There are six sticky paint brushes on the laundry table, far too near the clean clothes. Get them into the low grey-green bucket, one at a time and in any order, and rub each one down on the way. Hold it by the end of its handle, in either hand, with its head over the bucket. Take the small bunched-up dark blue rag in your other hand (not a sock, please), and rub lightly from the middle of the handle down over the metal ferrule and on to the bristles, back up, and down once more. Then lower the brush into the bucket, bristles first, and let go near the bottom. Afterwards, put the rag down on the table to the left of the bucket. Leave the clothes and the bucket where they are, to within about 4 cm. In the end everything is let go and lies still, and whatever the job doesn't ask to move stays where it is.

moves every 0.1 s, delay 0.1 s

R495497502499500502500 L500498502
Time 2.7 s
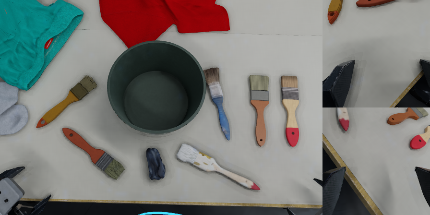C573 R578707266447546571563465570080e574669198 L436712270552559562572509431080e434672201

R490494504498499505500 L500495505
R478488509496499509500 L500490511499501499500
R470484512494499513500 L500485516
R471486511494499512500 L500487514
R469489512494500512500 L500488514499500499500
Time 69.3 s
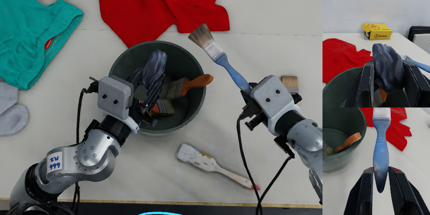C573 R542671311452548573572473564017e581658242 L500653311550509586585477453030e446675259

R479481488501482491490 L516497492499501502490
R478484488500482491490 L515497493
R478487489500482491490 L515498492
R477487492499482492490 L514498492
R476488495499483492490 L514498492499501502490
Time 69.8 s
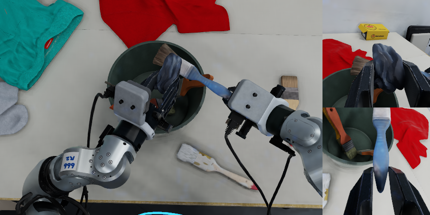C573 R531664306439557556544465583017e580649247 L506651308550510586585477453030e451674263

R481489499499487493490 L511498493
R485492500498490495490 L509499494
R494494502499495497490 L510505496
R498495503 L513509496
R500494504 L512511498
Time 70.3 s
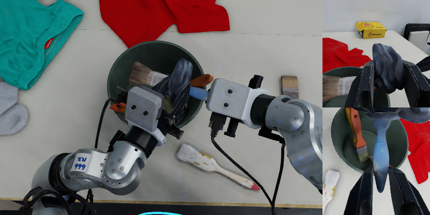C573 R524662304436565542525466591017e577644253 L510651305551511585585478452030e455673265

R500491504502501502490 L508509500
R500491504503501502490 L507508501
R500491504503501502490 L506508501
R500492503502500502490 L506508501
R500494503 L505506501
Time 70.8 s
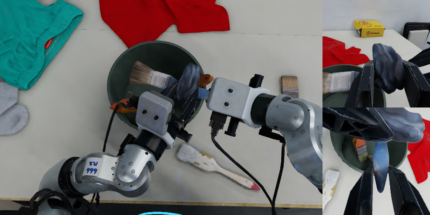C573 R524661304436564542525465590017e577644253 L514654305551511585585479452030e458676264

R500497501 L505507501
L505508501
L504506501
L503504500
L502504500
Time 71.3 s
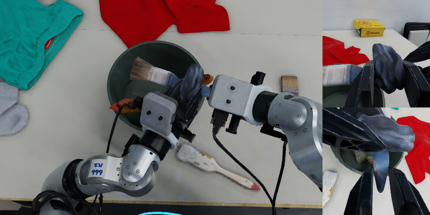C573 R524660305436563543526465590017e577643253 L515656305551510586585478452030e459677263

L502503499
L502503499
L502503499
L501503500
L501503500
L501502500
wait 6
R499499500501500501490 L495501501
L490501502
R499498501502499503490 L481503505
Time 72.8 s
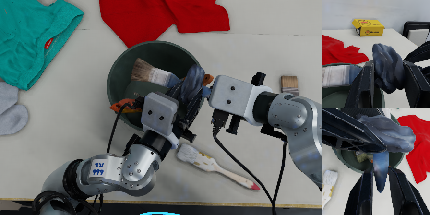C573 R524661305436563543526465590017e577644253 L515656305552511585585478451030e458677263

R499498501502499503490 L474504508
R500498501501499503490 L467506511
R500498501501499503490 L465506512
L464506513
R502501500500500502490 L465505514
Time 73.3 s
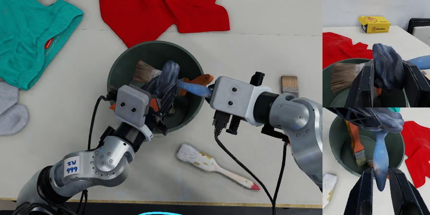C573 R523660305432560542525464590017e577645252 L504661310552513584585479451030e447678257

R502502501500501502490 L467504515502499498490
R502503501500500503490 L471502514503499498490
R501502500 L479498511504499498490
R501502500500499503490 L485495508504498499490
L495491503504498499490
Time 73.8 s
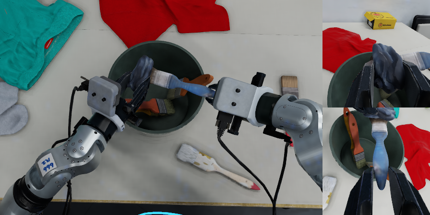C573 R523660305430557543525464590017e578646251 L493667315553514584584478451030e439678250

R501501500500499503490 L502490500503498499490
L513488496503499499490
R500501500501499503490 L522485492
R500501499501499503490 L530484487
R500501500500499503490 L534484485
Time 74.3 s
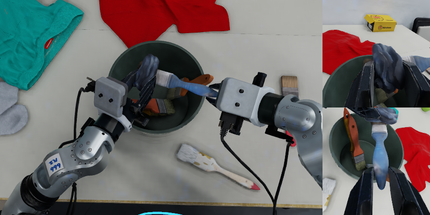C573 R523660305427554543526464590017e579647251 L497665314551513585585478452030e443678253

R500501499500499503490 L536483484
R499501499500499503490 L535484484
R499501498500498503490 L531486485
R499501499500498503490 L527487487
R499501499501498503490 L519490490
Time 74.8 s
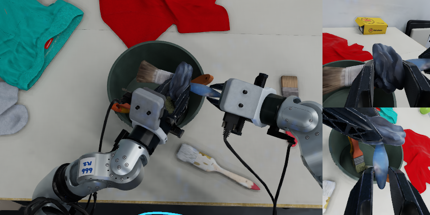C573 R524660305425551542526464590017e579649249 L512659307551512585585478452030e455679260

R499500499501498503490 L512493493
R499500500501499503490 L501497498
R499499500501499504490 L495498501
R499499500501499504490 L485502505
R498498500501498504490 L476504509
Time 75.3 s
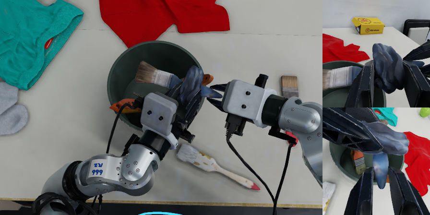C573 R524661305423548542527465590016e580650249 L515658306552512585585479451030e457678261

R498497500502498503490 L469507512
R498497500502498503490 L467508514
R499497499502498504490 L464510516
R499497500502498504490 L464510517
R499498500501498503490 L467509516502498499490
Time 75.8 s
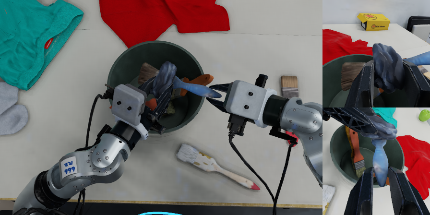C573 R523661306420545541526465590016e580652248 L502665311553514584584478451030e446679254

R499499500501499503490 L472507515503498499490
L481502511503499499490
R501502500501499503490 L486498508504498499490
R499504502499499501490 L491492504504499499490
R499506503497500499490 L491489503503498499490
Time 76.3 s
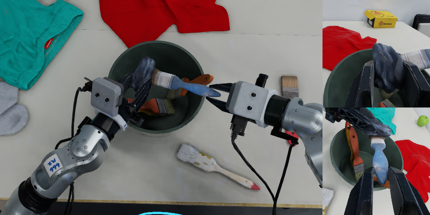C573 R523660306418541540526464590016e579653248 L494671316553514584584478451030e440679249

R498512508493501494490 L489484501
R499520512488503490490 L488482499
R500528517484504487490 L487476497503500499490
R501532518482505486490 L487473496503500499490
R502534518482505485490 L489475497503500499490
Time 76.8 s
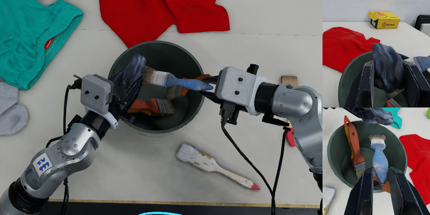C573 R520663310422551535523472593016e575650255 L489668316551515585585478452030e437677248

R504534518482505484490 L491477498504500498490
R505533517483505485490 L495482499504500498490
R507529515485505486490 L497485499504500499490
R507525511488504488490 L499489499503500499490
R507520509491503490490 L499489499503499499490
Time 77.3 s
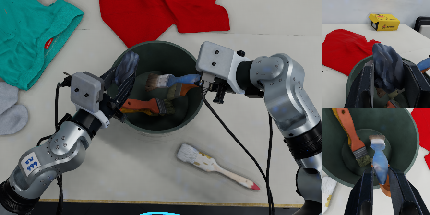C573 R520674317434571524523489597016e565646265 L486664315552514584585478452030e435675248

R506516508493503492490 L499488500503499499490
R505513507494502493490 L499489500504499499490
R505512506494502494490 L499491500503500499490
R505511505495502494490 L498494500
R505510504496501494490 L498498501
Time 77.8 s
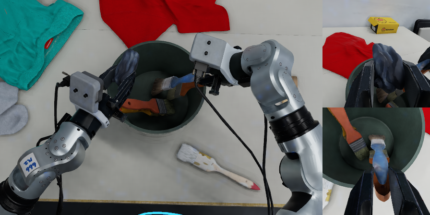C573 R521679319440578518525497597016e558644269 L486662315552512585585478451030e435675249

R504509504496501494490 L500499500
R503507503497501495490
R504505502498501497490
R505503500
R503503500
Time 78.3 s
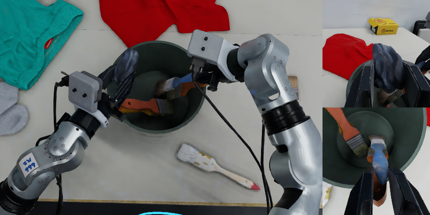C573 R521681321443581515526500597016e555644270 L486661315552511585584478451030e435674249

R502503499
R503503500
R502502499
R502503500
R502502500
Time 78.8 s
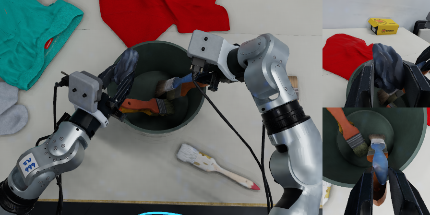C573 R521681321444581515525500597016e555644270 L486661315552511585585478451030e435674249

R502502500
hold
hold
hold
R500501500500500499521
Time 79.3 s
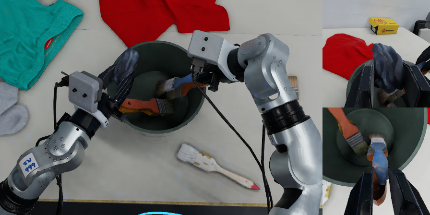C573 R522681321444582514525500597016e555644270 L486661315552511585585478451030e435674249

R500501500500500499521
R499500500500500500516
R498498500
R498498500
R499498500
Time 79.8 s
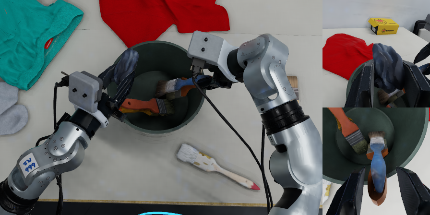C573 R522682320446583514526501597036e555644270 L486661315552511585585478451030e435674249

R499498500
R499492500502502502500
R500486501503504503500
R504478500505509506500
R509474499506514509500
R516477495507517510500
R520484491507518510500
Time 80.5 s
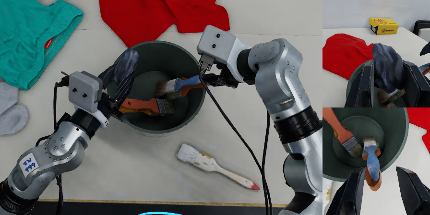C573 R525675321443578528539495592036e561644267 L486661315552511585585478451030e435674249

R525493488507518510513
R528498486507519510513
R530502486507518509506
R531503486507518507500
R523500491507513505500
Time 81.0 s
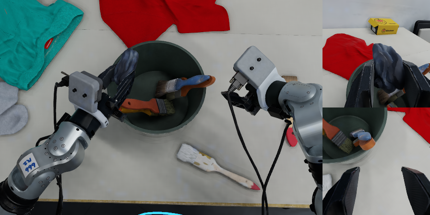C573 R538677314447568550565495576049e574653255 L486661315552511585585478451030e435674249

R523502492506513505500
R528507492506515505500
R528509491505514504500
R527508492506514503500e510513470
R529511492506515503500e508514468
